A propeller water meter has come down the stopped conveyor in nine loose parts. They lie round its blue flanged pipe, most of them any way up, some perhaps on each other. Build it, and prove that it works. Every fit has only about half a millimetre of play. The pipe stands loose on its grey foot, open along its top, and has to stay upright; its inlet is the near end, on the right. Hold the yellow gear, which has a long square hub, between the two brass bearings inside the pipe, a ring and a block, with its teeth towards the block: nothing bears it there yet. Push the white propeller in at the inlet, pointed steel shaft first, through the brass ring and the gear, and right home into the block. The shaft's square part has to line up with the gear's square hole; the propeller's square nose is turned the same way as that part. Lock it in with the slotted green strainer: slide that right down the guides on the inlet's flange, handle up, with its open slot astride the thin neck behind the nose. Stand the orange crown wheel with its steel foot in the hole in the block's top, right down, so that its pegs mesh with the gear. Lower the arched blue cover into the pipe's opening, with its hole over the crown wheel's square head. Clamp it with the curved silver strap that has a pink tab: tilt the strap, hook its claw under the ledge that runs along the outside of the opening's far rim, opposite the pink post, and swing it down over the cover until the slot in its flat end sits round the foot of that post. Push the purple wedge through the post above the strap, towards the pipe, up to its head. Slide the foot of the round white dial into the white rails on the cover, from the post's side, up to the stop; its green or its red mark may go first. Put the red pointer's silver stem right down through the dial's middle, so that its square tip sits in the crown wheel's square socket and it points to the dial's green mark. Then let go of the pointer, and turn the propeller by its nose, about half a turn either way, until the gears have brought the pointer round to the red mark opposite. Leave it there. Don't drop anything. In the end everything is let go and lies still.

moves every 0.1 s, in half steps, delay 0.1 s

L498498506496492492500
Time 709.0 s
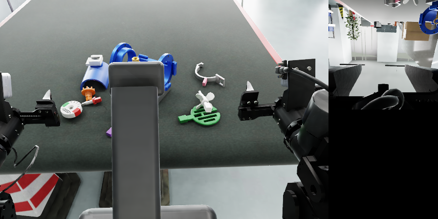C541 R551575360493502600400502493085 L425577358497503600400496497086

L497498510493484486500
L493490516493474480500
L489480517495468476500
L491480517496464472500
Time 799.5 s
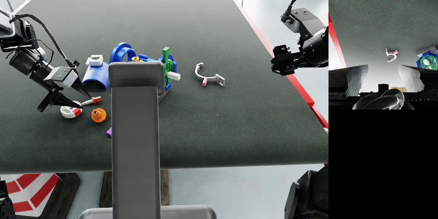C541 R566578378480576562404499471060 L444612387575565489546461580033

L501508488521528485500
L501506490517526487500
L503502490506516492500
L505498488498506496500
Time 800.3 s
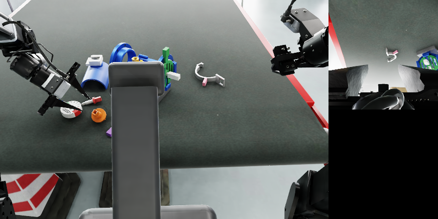C541 R566578378480576562404499471060 L444613387577563486554449567033

L502498492494500498500
L502500494
hold
hold
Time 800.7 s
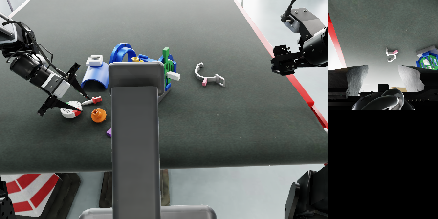C541 R566578378480576562404499471060 L444613386577562485553450568033

hold
L512510497
L524518495
L528520498
L524516501
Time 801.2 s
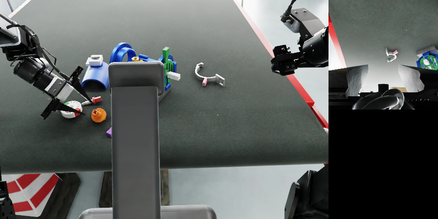C541 R566578378480576562404499471060 L448616384578561484553451569033

L516510503
L512508503
L510504503
L510504505
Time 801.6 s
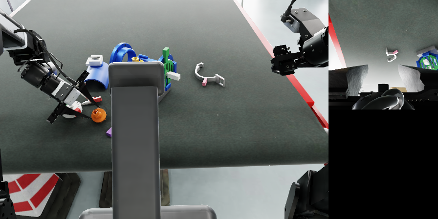C541 R566578378480576562404499471060 L450618384578561484553451569033

L506500504502498502467
L504498504502498502467
L502496504502500500480
L500498502502500502487
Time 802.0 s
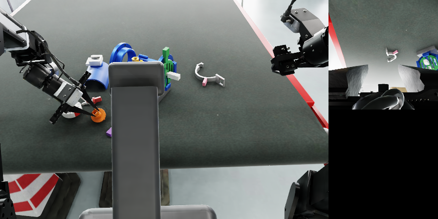C541 R566578378480576562404499471060 L451618384578561485553451569014

L500498502502500502487
L500498502502500500487
L498484502
L496468502
